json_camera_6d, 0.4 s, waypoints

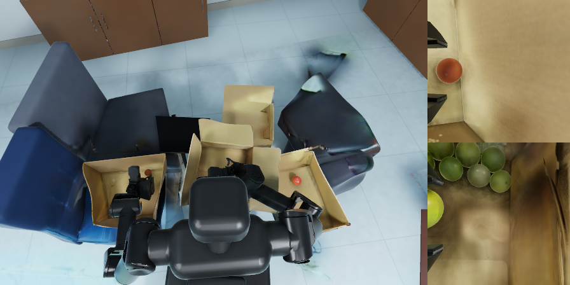R 31 201 1314, -43 35 83, -6 -93 37, 65. L -385 188 1437, 4 -35 94, 100 2 -3, 56. Camera 1401, -2 -50 -87
{"right": {"position": [0.031, 0.201, 1.314], "rotation": [-0.902, -0.108, -0.417, -0.058, -0.929, 0.366], "gripper": 0.065}, "left": {"position": [-0.385, 0.188, 1.437], "rotation": [0.009, -0.938, -0.346, 0.999, 0.022, -0.035], "gripper": 0.056}}

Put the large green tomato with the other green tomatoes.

{"right": {"position": [0.043, 0.193, 1.295], "rotation": [-0.904, -0.109, -0.413, -0.055, -0.929, 0.367], "gripper": 0.066}, "left": {"position": [-0.383, 0.176, 1.483], "rotation": [0.005, -0.940, -0.342, 0.999, 0.018, -0.033], "gripper": 0.049}}
